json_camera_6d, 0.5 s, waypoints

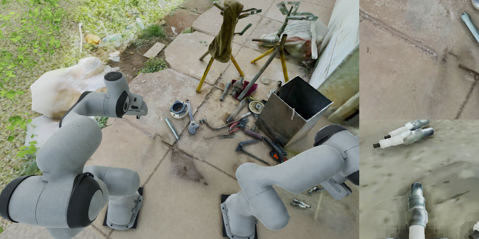R 780 391 1096, -54 70 48, -52 -72 46, 13. L -257 -16 977, 0 54 84, 100 6 -4, 78. Camera 1134, 1 -55 -83
{"right": {"position": [0.780, 0.391, 1.096], "rotation": [-0.663, 0.005, -0.749, -0.523, -0.719, 0.459], "gripper": 0.013}, "left": {"position": [-0.257, -0.016, 0.977], "rotation": [0.066, -0.837, 0.543, 0.998, 0.056, -0.035], "gripper": 0.078}}

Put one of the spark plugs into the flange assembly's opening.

{"right": {"position": [0.780, 0.368, 1.062], "rotation": [-0.662, 0.004, -0.749, -0.523, -0.719, 0.458], "gripper": 0.006}, "left": {"position": [-0.257, -0.016, 0.978], "rotation": [0.066, -0.837, 0.543, 0.998, 0.056, -0.035], "gripper": 0.078}}
